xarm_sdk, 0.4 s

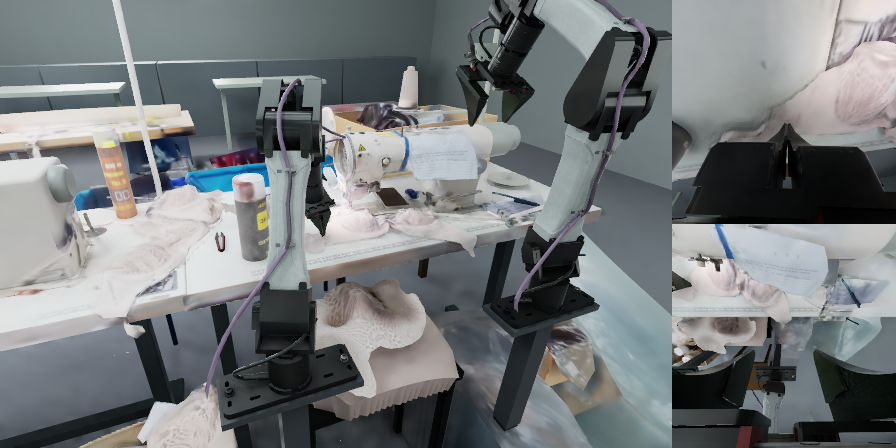R 278 -289 313, 48 0 -88, 0 -100 0, 87. L 412 62 28, 30 -17 -94, 2 -98 19, 0. Camera -394 322 480, 83 -31 -46, -35 -94 0
right.set_servo_cartesian([278.4, -289.4, 313.0, -179.8, -28.9, 0.0])
right.set_gripper_position(850)
left.set_servo_cartesian([412.3, 61.8, 27.6, 168.8, -16.7, 4.3])
left.set_gripper_position(0)

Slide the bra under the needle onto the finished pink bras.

right.set_servo_cartesian([278.3, -289.2, 313.1, -179.8, -28.9, 0.0])
left.set_servo_cartesian([418.7, 58.2, 27.4, 167.7, -17.6, 3.8])
